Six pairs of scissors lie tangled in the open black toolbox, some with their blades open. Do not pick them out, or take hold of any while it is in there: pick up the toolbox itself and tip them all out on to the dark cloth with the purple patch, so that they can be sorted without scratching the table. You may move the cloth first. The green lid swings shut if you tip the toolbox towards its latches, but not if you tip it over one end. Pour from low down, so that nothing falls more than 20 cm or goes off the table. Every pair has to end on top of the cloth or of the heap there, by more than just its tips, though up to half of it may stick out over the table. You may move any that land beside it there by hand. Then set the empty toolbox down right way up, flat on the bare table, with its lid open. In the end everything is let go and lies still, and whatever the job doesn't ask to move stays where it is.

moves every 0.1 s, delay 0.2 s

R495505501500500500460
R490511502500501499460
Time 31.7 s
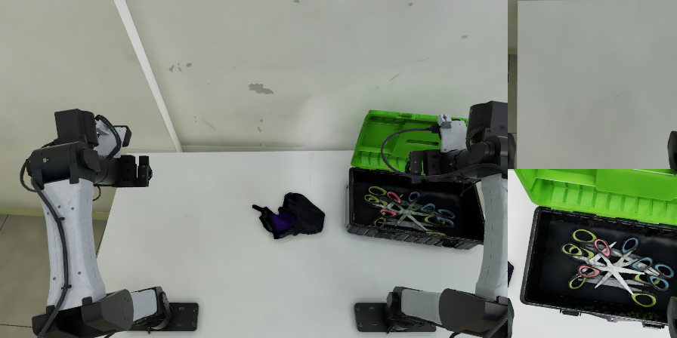C558 R597657347500587549600499502098 L421657345502589546600498499098

R480522504499502498474
R473527505499504496494
R466535509500507494500
R463541512501510492500
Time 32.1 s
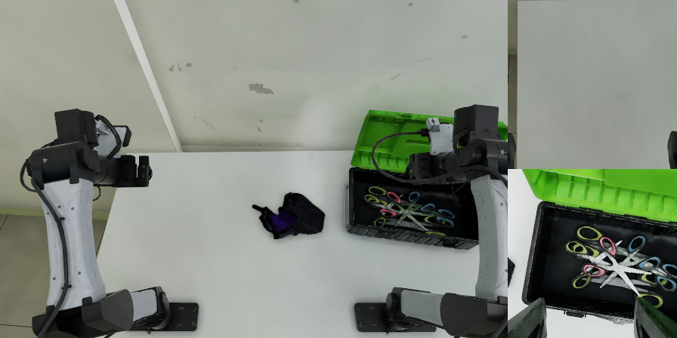C558 R591664348500589546600498505054 L421657345502589546600498499098

R460546515501513490500
R460547517502516489500
R464548520502517489500
R469549520502517490500
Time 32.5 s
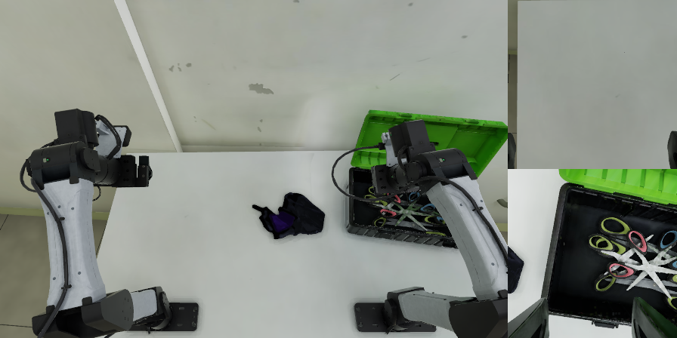C558 R574679349508591542599489503054 L421657345502589546600498499098

R481544520504515492500
R489540519504513494500
R501533518505510496500
R506528517504506497500
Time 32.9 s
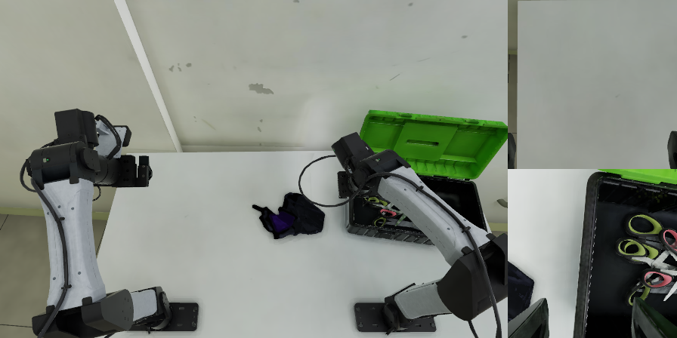C558 R564696354520590538598481493054 L421657345502589546600498499098

R508520513504504497500
R508514511503503497500
R508509507502502497500
R508506504501502497500
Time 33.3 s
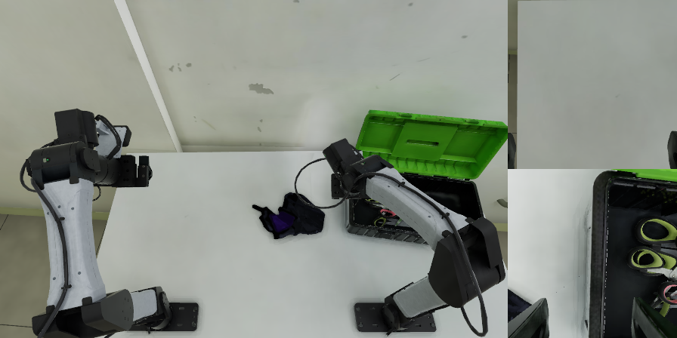C558 R564703358522589540598481489054 L421657345502589546600498499098

R507505501500501497500
R507504500499501496500
R508504498498501496500
R508504498498501496500
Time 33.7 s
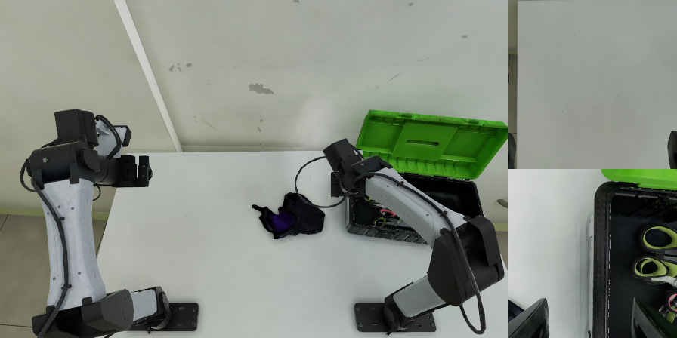C558 R564703360521588542598482488054 L421657345502589546600498499098

R507504498498501497500
R506503497498501497500
R504503497
R502502497
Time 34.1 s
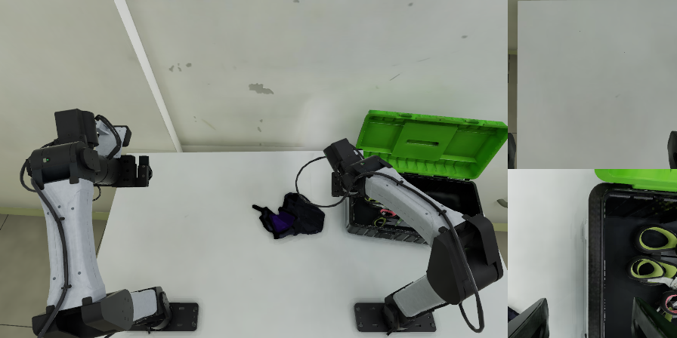C558 R565704360524588541597480487054 L421657345502589546600498499098

R501501498
hold
hold
hold
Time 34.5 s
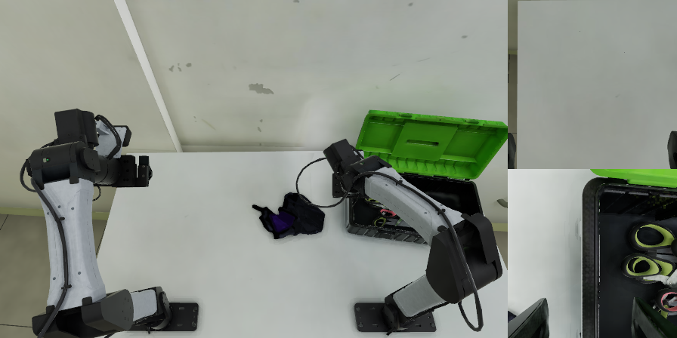C558 R566704359525588540597478487054 L421657345502589546600498499098

hold
R500505503
R502509505
R505519510
R506526515
R505529518
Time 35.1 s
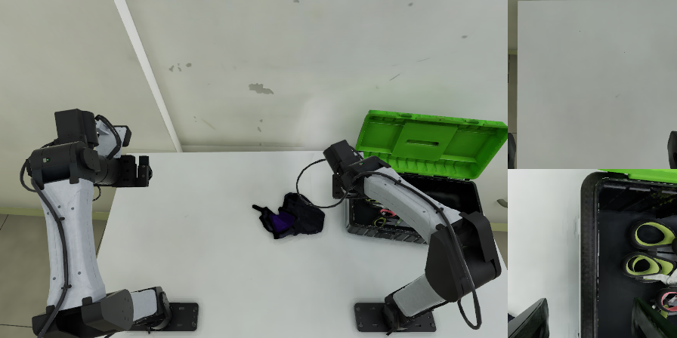C558 R567707359526589538596477487054 L421657345502589546600498499098

R503529520503499502500
R500522519504499503500
R498518518505499504500
R497512516505499504500
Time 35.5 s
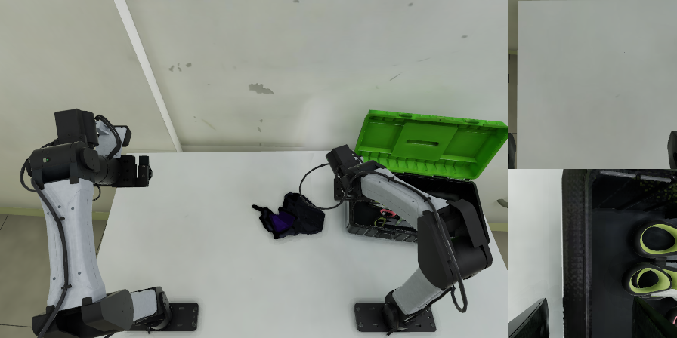C558 R571718362529589536596475487054 L421657345502589546600498499098

R496510514504498504500
R495506511503498504500
R495503508503499504500
R494501506502499503500
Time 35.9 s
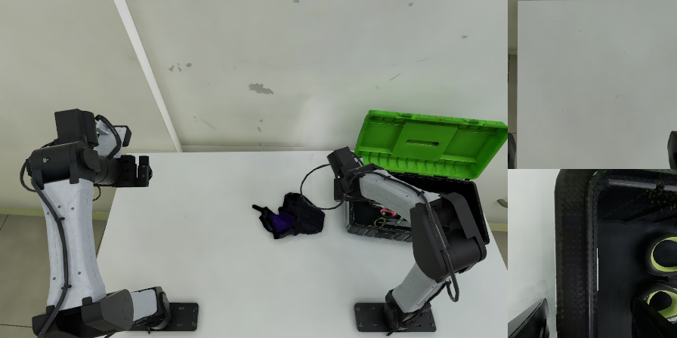C558 R572722365528588538596475487054 L421657345502589546600498499098

R495500505502499503500
R495500504501499503460
R495500504501499503460
R496500503501499503465
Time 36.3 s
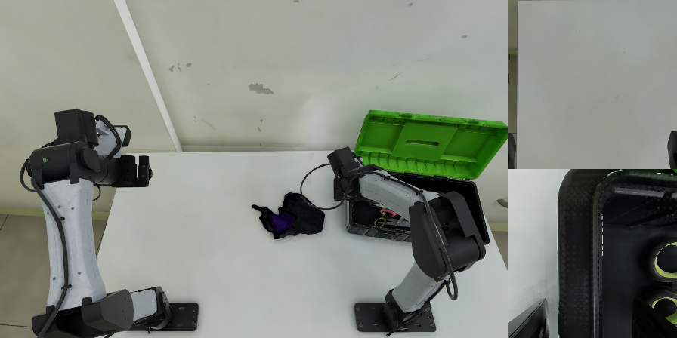C558 R572722366527588539596476487035 L421657345502589546600498499098

R497500502501500502484
R500501501501501500488
R500501501501501499488
R500501501501500499488
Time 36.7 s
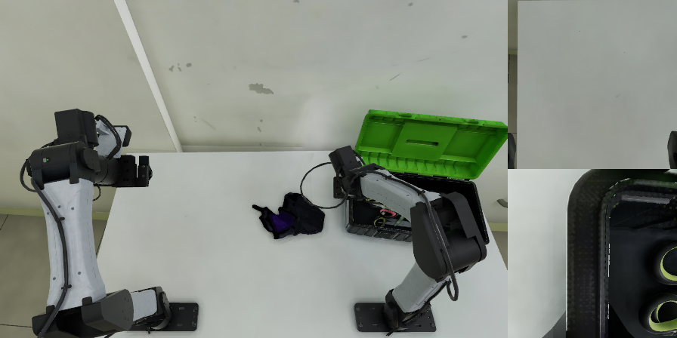C558 R571722366524589539597479488012 L421657345502589546600498499098

hold
hold
R501501501
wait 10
R504495501501501500490
R507489501501501501490
R511475500502500504490
R515461500502500508490
R519440499503500512490
R519419500505500515490
R512402503507500517490
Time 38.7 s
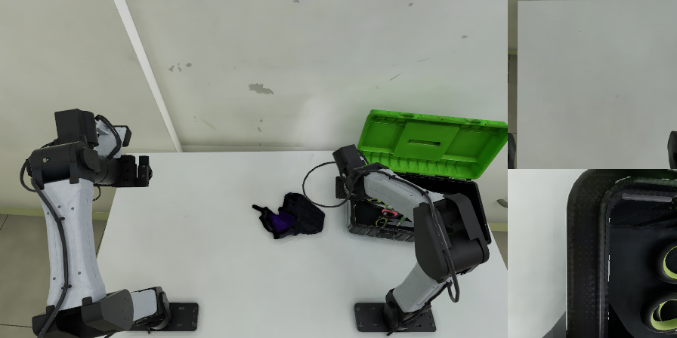C558 R575718364517592536598487487012 L421657345502589546600498499098

R506394504509499518490
R497392501510498517490
R491392497510498516490
R483392494511499516490
